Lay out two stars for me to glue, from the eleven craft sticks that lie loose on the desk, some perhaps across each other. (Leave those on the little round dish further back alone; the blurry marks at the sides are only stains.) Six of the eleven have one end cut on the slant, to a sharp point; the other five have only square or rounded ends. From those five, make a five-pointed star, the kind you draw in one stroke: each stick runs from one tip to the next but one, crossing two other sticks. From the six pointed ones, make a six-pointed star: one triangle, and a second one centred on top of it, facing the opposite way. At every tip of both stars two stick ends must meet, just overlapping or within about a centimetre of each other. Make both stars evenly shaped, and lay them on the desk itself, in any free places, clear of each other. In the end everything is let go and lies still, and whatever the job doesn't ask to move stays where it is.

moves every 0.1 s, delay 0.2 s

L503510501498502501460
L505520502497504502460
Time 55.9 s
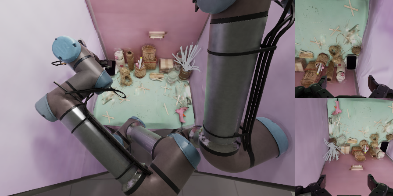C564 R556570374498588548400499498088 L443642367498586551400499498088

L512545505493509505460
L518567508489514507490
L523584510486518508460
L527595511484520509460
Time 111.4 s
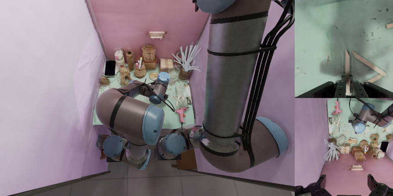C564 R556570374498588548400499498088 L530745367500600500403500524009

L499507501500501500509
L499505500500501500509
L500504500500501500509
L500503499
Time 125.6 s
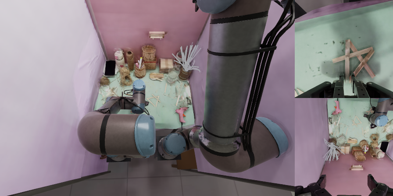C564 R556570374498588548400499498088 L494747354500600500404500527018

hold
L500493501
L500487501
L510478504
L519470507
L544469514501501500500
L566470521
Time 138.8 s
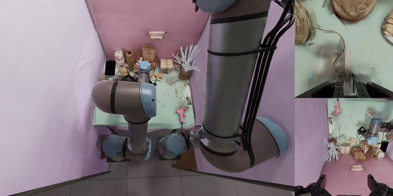C564 R556570374498588548400499498088 L501747391500600500596500528018

L499502500
L499501500500499500491
L499501500500499500491
L499501500500499500491
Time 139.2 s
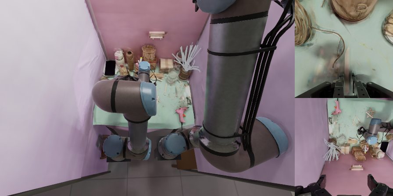C564 R556570374498588548400499498088 L501748391500600500596500528018

hold
L499495500
L499489500
L500481500
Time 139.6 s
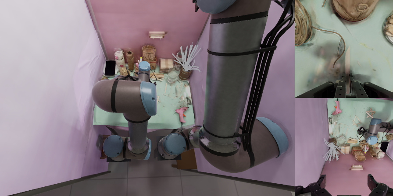C564 R556570374498588548400499498088 L501748391500600500596500528009

L500474501
L500477501
L500483501
L500489501
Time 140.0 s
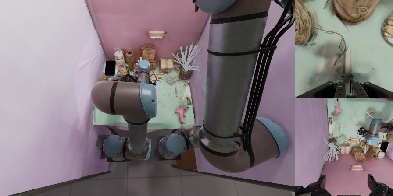C564 R556570374498588548400499498088 L501745391500600499596500529009

L501493501
L501496501
L501497501
L501498501
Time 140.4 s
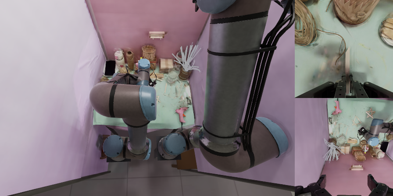C564 R556570374498588548400499498088 L501743391500600500596500529009

hold
hold
hold
hold
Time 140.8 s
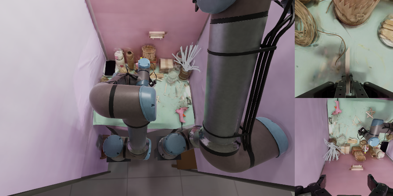C564 R556570374498588548400499498088 L501742391500600500596500529009

hold
L503497492500505500500
L507493484500510500500
L516493463500522500500
L524494444500533500500
L530499432500540500500
L533504426500544500500
L528511436500538500500
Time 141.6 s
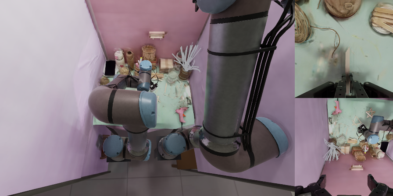C564 R556570374498588548400499498088 L504740384500600500599500513009

L523517447500531500500
L515519465500521500500
L509520478500513500500
L505517488500507500500
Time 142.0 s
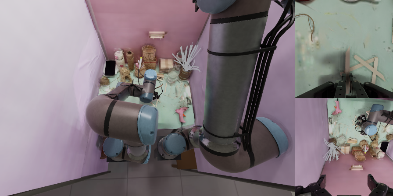C564 R556570374498588548400499498088 L511742369500600500598500481009

L502514494499503500500
L501510497499501500509
L500507498499501500509
L500505498499500500509
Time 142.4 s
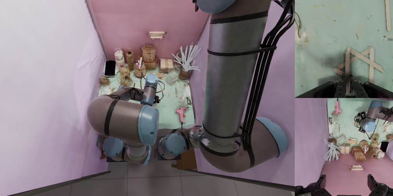C564 R556570374498588548400499498088 L513746365500600500596500473009

L500503498500500500509
L500502499
L500502499
hold
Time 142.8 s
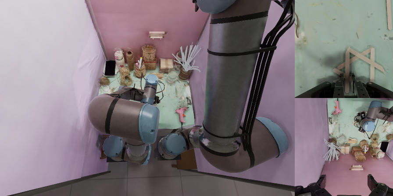C564 R556570374498588548400499498088 L513747365500600500596500473018

hold
hold
hold
hold
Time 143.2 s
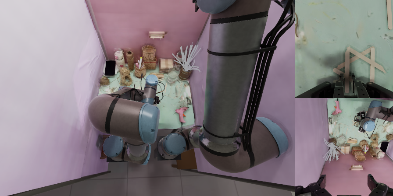C564 R556570374498588548400499498088 L513748364500600500596500473018

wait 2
L500493500
L500486500
L507477505
L514470511
L532469523500498500500
L548471534
L560478543500496500500
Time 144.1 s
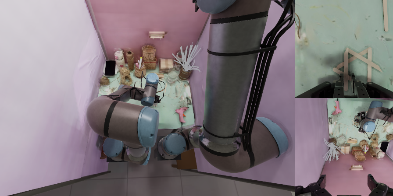C564 R556570374498588548400499498088 L514743365500600500596500473018

L568486548500496500500
L570492549500496500500
L570496549500496500500
L559499540500496500500
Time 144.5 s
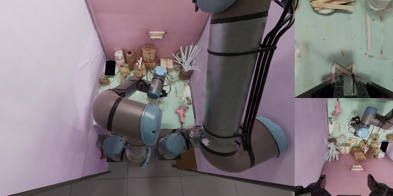C564 R556570374498588548400499498088 L527738375500600500597500475018

L547500532
L531500521
L519500513
L510500507
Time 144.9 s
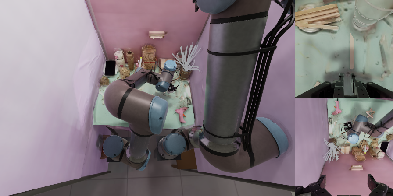C564 R556570374498588548400499498088 L542737385500600500598500478018

L505500503
L502500502
hold
hold
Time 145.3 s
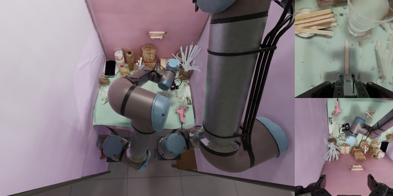C564 R556570374498588548400499498088 L545737387500600500598500479018

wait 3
L502510509
L504519518
L505527524
L505532528
L503529523
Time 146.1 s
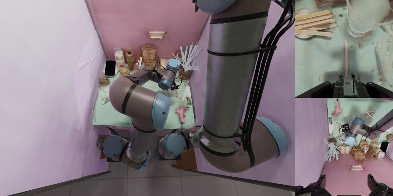C564 R556570374498588548400499498088 L546739389500600500598500479018

L502524517
L501517511
L501512507
L500508504
